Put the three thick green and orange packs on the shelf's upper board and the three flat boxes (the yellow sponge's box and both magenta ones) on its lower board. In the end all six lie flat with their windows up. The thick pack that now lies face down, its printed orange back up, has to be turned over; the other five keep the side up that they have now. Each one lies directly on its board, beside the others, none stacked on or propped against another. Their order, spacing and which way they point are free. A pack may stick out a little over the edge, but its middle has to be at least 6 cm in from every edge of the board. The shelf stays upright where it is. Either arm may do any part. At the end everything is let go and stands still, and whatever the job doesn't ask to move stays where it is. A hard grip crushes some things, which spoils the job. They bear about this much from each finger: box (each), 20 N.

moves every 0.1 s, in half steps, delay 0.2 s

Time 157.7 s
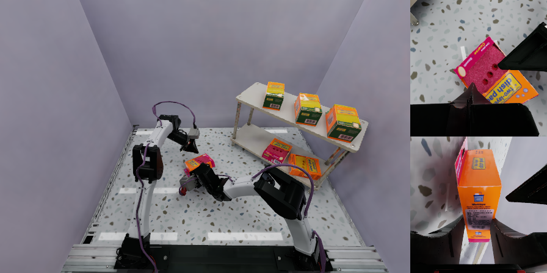C545 R494682381458547578477412541038 L489674396583553483482498402000

L498494499
L498494499
R500476500 L487472502509498498500
R500452500 L474452505518496497500
R528430504499510496500 L452430498515486500500
R551412511499518496500 L439402496515476505500
R574414518504524495500 L440390492512470508500
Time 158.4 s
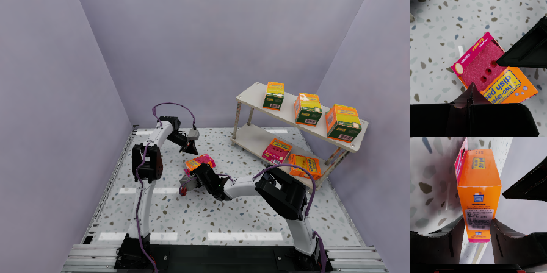C545 R495681380460550577475413543038 L487675395583553484483495401000

R589428523504530493500 L447398488507466511500
R582456519502530492500 L464426489503472511500
R586478511499532489500 L467450486495470511500
R593490505497532489500 L465460485490468512500
R583490502499528489500 L467466486491470510500
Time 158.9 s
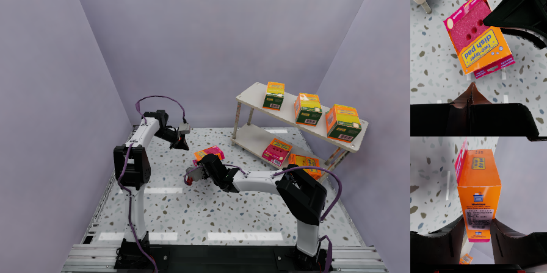C545 R508668384471550582477413545038 L477660392582557499500497400000

R593486503501532490500 L465454485495468511500
R598486502503534490500 L466444481498466512500
R586492499501530490500 L472450481499470510500
R594492499501532490500 L469446478501468511500
R596488500503534490500 L467446478501466511500
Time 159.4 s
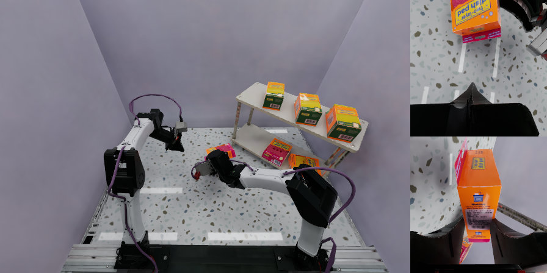C545 R523665386487551585479415548038 L472656386577563507519487403000

R586488499502532492500 L471458479500468508500
R591482504504534493500 L470454476502466509500
R591478509506536493500 L470452474503464509500
R583478508506532493500 L472458477503468509500
R585472517507534496500 L470456474505466510500
